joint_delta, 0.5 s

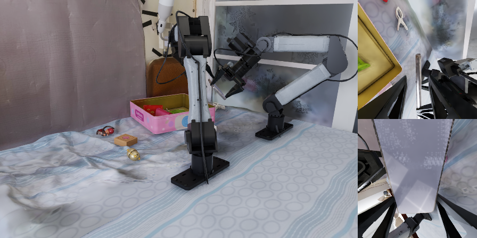R joints 17 41 39 -48 -19 69, 192 -113 168, 49 49 -72, -51 -50 -69, 76. L joints -38 115 105 -66 46 -6, 266 -132 190, -31 -67 -68, -49 -50 71, 44. Camera -494 851 455, 65 -69 -33, -73 -69 0

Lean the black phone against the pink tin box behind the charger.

R500500500500500500459 L492500494503488489456
